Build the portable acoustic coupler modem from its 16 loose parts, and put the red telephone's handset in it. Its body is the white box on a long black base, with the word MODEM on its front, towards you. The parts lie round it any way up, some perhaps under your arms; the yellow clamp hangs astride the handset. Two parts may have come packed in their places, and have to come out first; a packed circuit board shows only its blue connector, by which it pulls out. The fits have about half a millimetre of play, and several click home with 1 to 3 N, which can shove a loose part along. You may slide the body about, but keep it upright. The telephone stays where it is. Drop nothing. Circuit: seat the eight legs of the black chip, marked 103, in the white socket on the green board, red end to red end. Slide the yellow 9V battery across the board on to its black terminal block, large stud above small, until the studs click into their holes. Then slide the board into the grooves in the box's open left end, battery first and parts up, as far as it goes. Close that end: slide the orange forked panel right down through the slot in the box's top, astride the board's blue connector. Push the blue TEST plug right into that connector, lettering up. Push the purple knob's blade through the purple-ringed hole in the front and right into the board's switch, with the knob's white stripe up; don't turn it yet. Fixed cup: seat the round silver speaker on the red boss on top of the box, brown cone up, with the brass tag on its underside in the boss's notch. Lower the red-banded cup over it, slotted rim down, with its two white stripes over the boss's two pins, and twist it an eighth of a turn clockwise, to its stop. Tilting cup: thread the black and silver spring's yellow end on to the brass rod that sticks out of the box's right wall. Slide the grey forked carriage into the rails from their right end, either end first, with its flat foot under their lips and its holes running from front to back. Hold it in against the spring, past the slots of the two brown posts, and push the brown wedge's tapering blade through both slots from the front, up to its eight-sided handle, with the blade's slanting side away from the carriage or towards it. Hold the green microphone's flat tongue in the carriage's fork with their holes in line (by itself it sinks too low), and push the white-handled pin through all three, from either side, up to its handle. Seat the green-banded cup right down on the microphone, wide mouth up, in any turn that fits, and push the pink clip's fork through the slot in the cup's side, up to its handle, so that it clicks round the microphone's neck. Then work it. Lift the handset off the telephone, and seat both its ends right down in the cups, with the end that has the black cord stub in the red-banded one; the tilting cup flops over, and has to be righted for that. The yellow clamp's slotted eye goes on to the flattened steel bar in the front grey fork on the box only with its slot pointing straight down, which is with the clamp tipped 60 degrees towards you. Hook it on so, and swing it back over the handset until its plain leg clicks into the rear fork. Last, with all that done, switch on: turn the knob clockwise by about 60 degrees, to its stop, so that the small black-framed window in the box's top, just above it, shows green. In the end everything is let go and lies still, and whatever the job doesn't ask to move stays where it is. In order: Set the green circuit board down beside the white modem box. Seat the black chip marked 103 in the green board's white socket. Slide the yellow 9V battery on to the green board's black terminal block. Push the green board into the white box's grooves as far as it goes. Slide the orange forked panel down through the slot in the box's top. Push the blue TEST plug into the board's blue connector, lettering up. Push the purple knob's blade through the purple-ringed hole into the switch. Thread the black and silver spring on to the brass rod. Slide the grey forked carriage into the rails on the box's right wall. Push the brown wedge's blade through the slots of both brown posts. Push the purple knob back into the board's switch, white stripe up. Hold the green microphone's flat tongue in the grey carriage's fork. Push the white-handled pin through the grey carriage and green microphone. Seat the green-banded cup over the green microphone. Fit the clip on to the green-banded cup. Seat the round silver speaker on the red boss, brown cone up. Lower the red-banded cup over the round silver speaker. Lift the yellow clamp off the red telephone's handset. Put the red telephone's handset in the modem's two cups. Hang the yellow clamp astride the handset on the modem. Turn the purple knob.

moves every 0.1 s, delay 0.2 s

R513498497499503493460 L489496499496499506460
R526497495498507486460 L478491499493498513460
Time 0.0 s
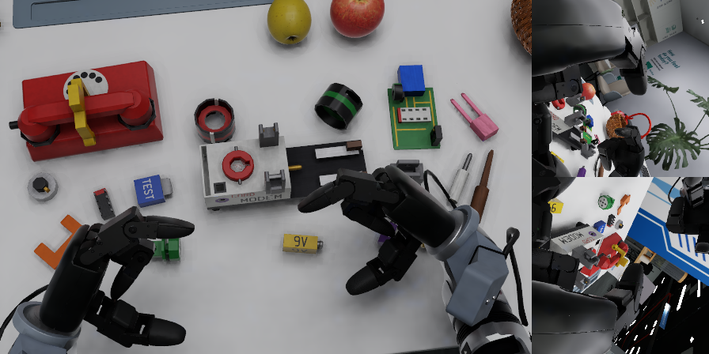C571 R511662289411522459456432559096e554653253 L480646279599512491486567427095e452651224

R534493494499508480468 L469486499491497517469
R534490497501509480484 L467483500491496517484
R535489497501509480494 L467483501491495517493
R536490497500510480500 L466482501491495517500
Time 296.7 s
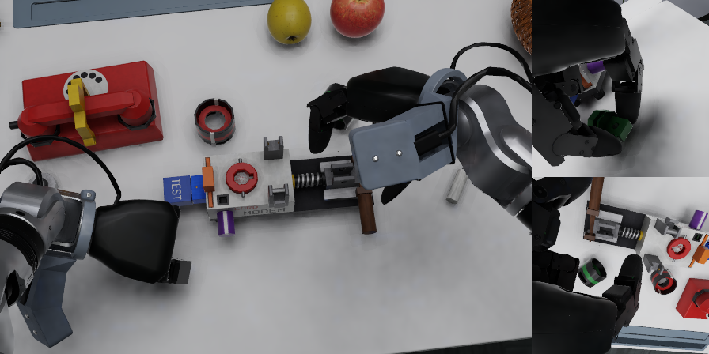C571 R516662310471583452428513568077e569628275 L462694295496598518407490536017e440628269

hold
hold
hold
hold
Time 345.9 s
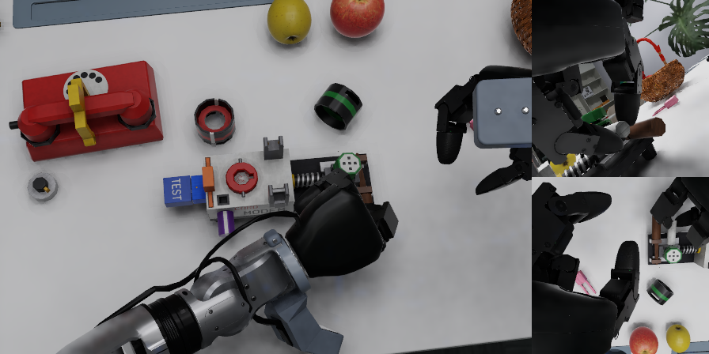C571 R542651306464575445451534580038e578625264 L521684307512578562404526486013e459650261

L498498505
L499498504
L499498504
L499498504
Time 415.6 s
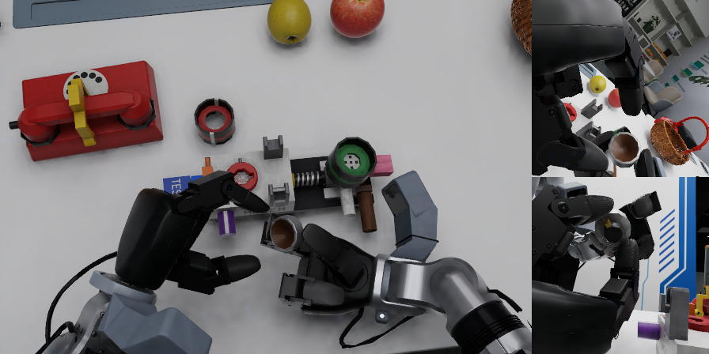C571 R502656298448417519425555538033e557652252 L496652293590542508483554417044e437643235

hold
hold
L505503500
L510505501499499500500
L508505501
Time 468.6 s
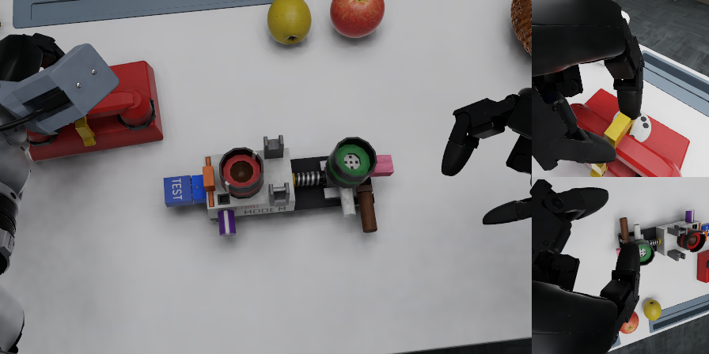C571 R540642298439568459453511587045e585612251 L445670339544589507520497402024e440626271

L500500500500500500488
L500500500500500500488
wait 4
L500498500
L500496500
L500495500
L499494500
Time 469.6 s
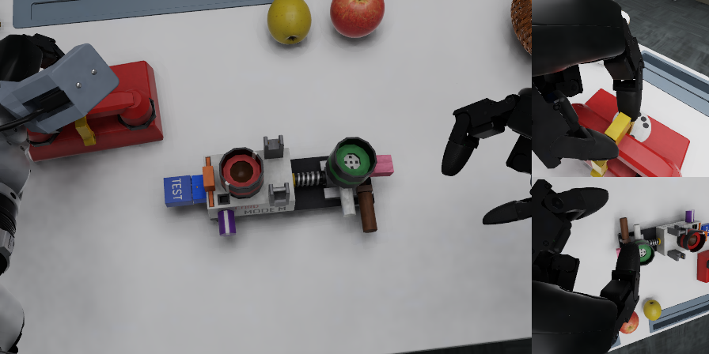C571 R540642298439568459453511587045e585612251 L445670339544589507520497402024e440626271

L500492500
L500491501
L501486501
L501481502
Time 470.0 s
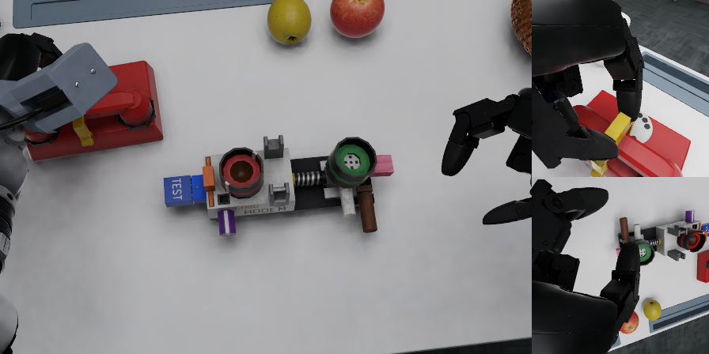C571 R540642298439568459453511587045e585612251 L444669338543590506520497402024e439624270

L501476502
L502474503
L501471499500499498490
L501467496500498498490
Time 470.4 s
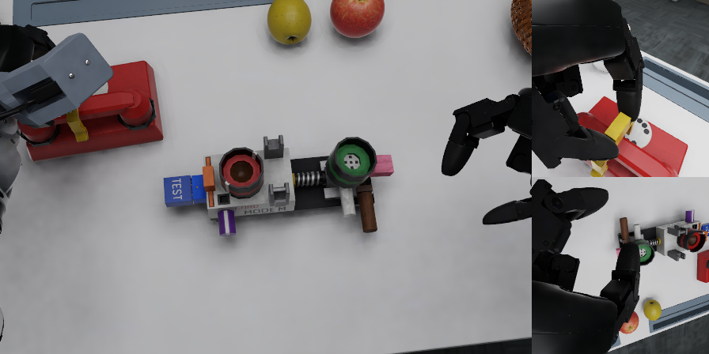C571 R540642298439568459453511587045e585612251 L444662338543590506520497402024e436621269

L497480483499497498490
L496494472499497498490
L495503470500497498490
L496506469501498497490
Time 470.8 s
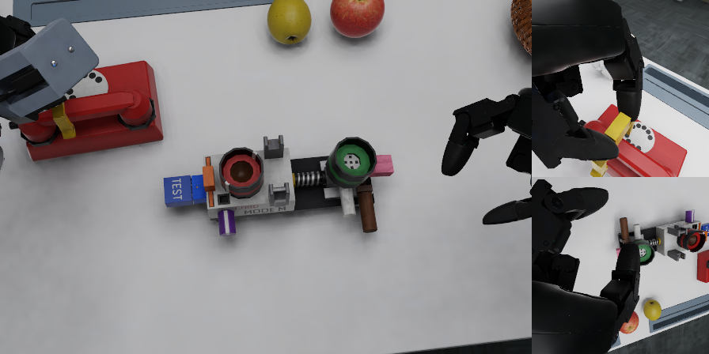C571 R540642298439568459453511587045e585612251 L441658332543590505524494403024e432617264

L496507470502499497490
L495505474502499498490
L497505475503500498490
L495507473502499498490
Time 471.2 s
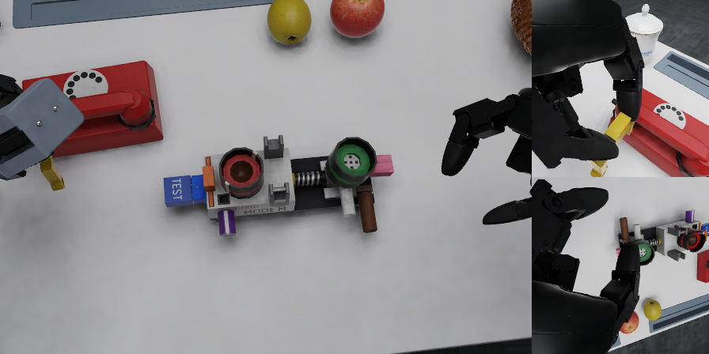C571 R540642298439568459453511587045e585612251 L439663320544590504527492404024e427616254

L492510469
L493510470502499498490
L493511471502499499490
L494511474502498499490
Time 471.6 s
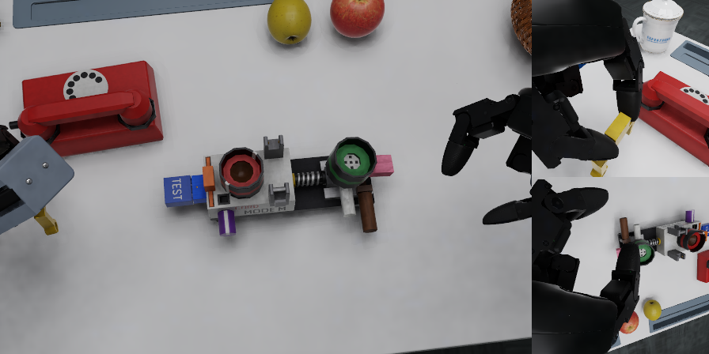C571 R540642298439568459453511587045e585612251 L436668308544590505528491404024e425613247

L495508481
L496509487
L496511490500498499490
L495513491
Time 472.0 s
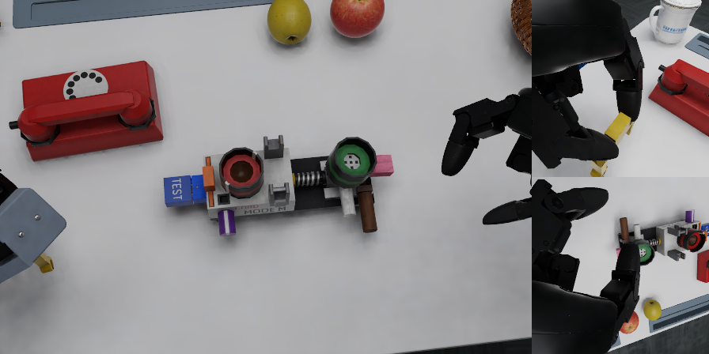C571 R540642298439568459453511587045e585612251 L435672301545589506529492405024e425611242

L495511492
L495509493499498501490
L496508493
L496508493
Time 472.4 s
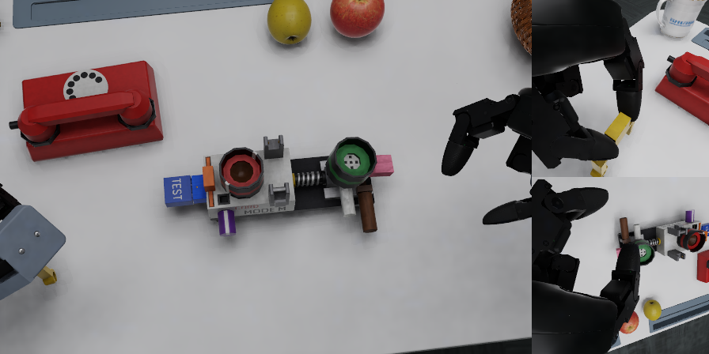C571 R540642298439568459453511587045e585612251 L434676298545589507531492405024e425613242

L496508493
L496508494499498500490
L497506495
L497504496
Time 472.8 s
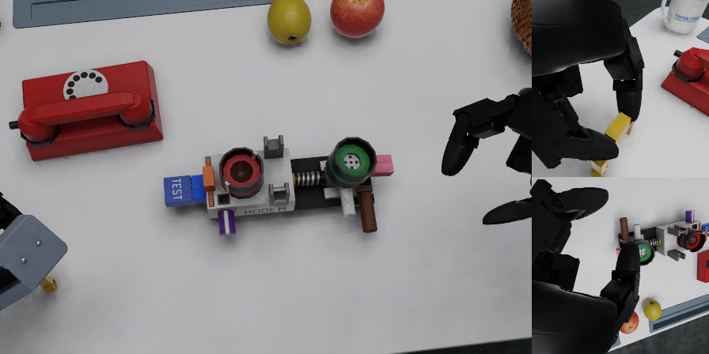C571 R540642298439568459453511587045e585612251 L434678296545589507532491405024e425614242

L497502497
L497502498
L497501498
L497501497
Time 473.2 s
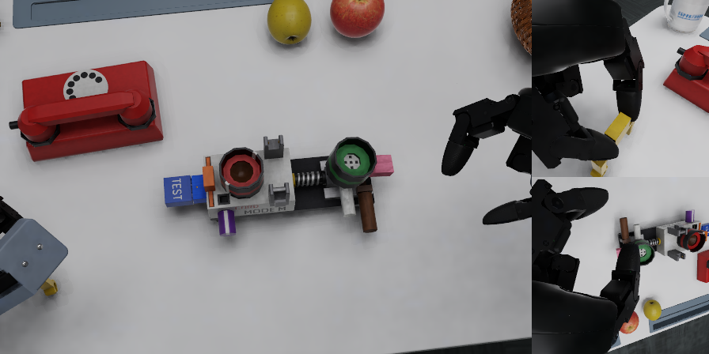C571 R540642298439568459453511587045e585612251 L434679296545589507532491406024e425614241

L498501498
hold
hold
hold
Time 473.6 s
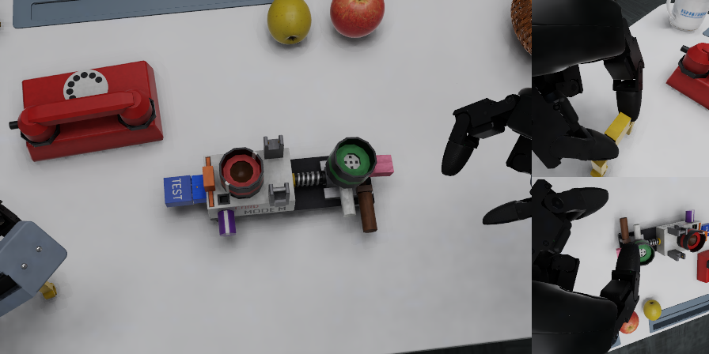C571 R540642298439568459453511587045e585612251 L433679295545589507533491406024e425614241

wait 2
L500502500
L500505499
L500506500
L501507499
L501507499
L501505499
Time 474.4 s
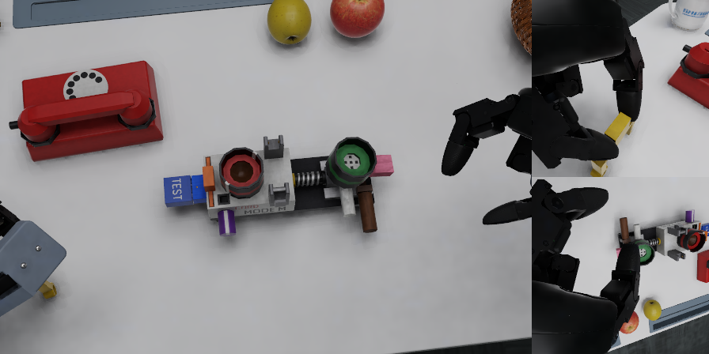C571 R540642298439568459453511587045e585612251 L433681296545589507533491406024e425615241

L501503499
L501503498
L501503498
L501503498
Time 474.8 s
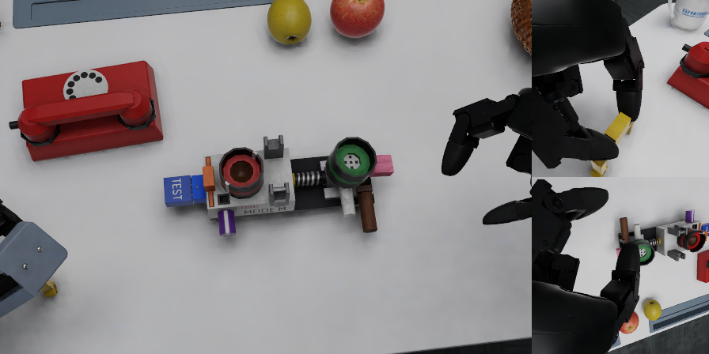C571 R540642298439568459453511587046e585612251 L433681296545589508533492406024e425616241

L501503498
L500503498
L500503498
L500503498
L500502498
L500502498
